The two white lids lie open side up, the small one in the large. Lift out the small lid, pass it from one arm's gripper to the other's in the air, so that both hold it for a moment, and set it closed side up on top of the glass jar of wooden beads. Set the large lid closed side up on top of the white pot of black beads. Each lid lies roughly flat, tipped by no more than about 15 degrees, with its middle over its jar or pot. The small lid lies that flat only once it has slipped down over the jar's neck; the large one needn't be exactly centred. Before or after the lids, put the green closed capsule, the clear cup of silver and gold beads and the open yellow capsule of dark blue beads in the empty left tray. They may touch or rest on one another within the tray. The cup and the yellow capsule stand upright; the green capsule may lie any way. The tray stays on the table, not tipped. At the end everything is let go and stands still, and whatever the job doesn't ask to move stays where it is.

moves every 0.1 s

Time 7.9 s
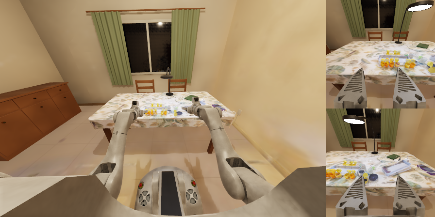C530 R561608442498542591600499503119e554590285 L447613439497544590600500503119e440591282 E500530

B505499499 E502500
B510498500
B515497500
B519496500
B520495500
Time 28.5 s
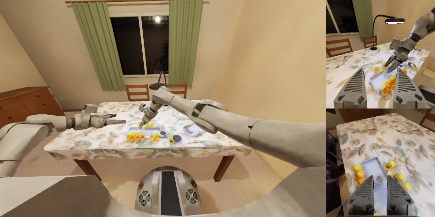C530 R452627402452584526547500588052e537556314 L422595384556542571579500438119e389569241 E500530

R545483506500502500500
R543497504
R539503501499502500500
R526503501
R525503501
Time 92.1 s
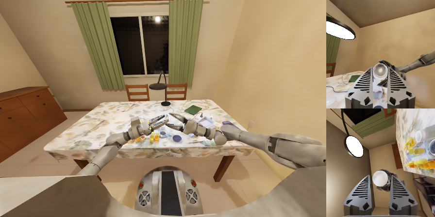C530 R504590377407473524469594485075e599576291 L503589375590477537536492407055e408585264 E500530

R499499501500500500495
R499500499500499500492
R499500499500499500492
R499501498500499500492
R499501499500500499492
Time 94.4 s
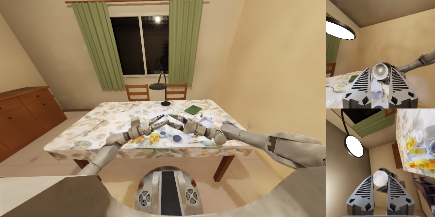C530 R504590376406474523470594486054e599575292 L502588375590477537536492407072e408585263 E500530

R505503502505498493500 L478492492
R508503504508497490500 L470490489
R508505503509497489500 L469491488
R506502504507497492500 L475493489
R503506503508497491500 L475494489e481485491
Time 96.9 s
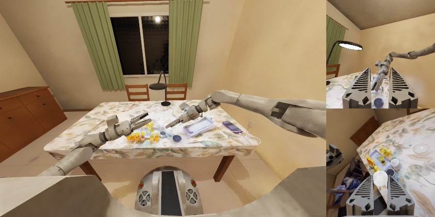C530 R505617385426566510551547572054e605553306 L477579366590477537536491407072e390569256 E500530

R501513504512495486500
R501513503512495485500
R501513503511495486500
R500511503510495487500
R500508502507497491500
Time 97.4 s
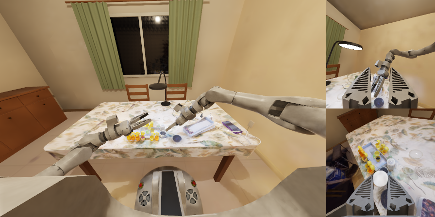C530 R506623387441578519553520582054e604551308 L477579366590477537536492407072e390568256 E500530

R499506502506497493500 Le497493505
R501508502506497492500 Le496493505
R501507502506497492500
R501506502505498494500
R501506502505498494500
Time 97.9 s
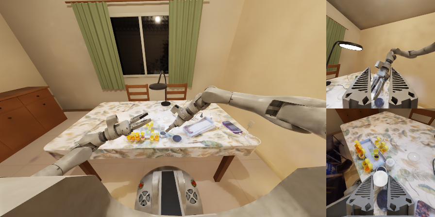C530 R505626388449582525552506585054e603552309 L477579366590477537536492407072e389567257 E500530

R501508502505497493500
R500505500503498495500
hold
hold
hold
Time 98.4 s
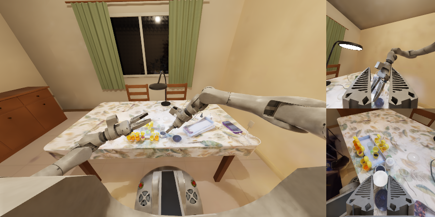C530 R506628388453584527550501586054e601552310 L477579366590477537536492407072e389566257 E500530

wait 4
R489502507
R477503514
R475508517
R479511513
R483509509
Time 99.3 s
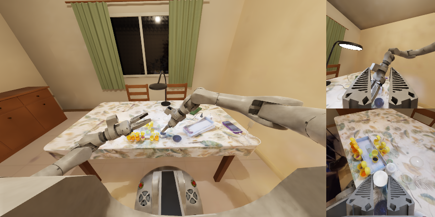C530 R497631394453584527550500586054e592553314 L477579366590477537536492407072e389566257 E500530

R490511505
R496513502
R499513500
R499511499
R499508499
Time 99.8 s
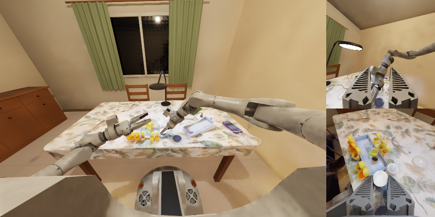C530 R495636394453584527550500586054e590555314 L477579366590477537536492407072e389566257 E500530

R499508500
R500508500
R499508499
R499508500
R499507500
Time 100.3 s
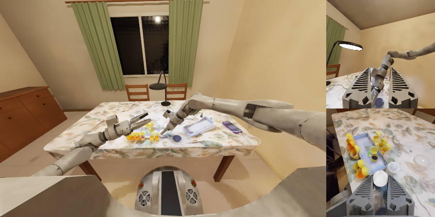C530 R495639395453584527550500586054e590557314 L477579366590477537536492407072e389566257 E500530

R500504500
R500502499
hold
hold
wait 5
R500500500500500500514
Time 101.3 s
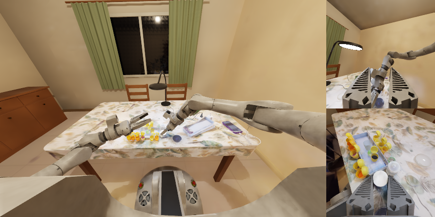C530 R495640394453584527550500586056e590557314 L477579366590477537536492407072e389566257 E500530

R500500500500500500507
hold
hold
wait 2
R502487499
R505474497
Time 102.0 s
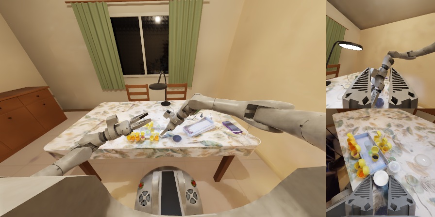C530 R495637393453584527550501587062e591556313 L477579366590477537536492407072e389566257 E500530

R512458495
R519451492
R519459493
R516470495
R509484498
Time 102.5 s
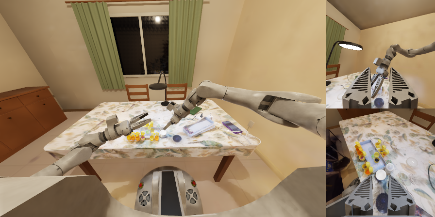C530 R502620390453584527550501587062e598549313 L477579366590477537536492407072e389566257 E500530

R504493501
R501497500
R501497500
R500497500
R500498500
hold
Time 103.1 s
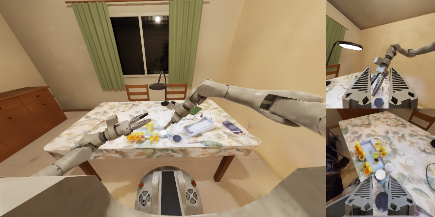C530 R502619390453584527550500586062e599548313 L477579366590477537536492407072e389566257 E500530

hold
hold
hold
hold
hold
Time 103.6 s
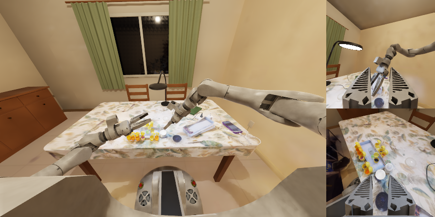C530 R502619390453584527550500586062e599548313 L477579366590477537536492407072e389566257 E500530

hold
hold
hold
hold
hold
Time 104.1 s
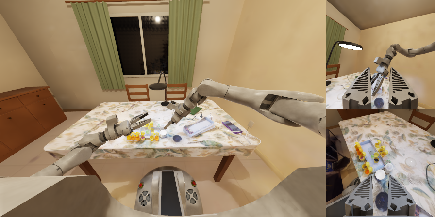C530 R502619390453584527550500586062e599548313 L477579366590477537536492407072e389566257 E500530

done
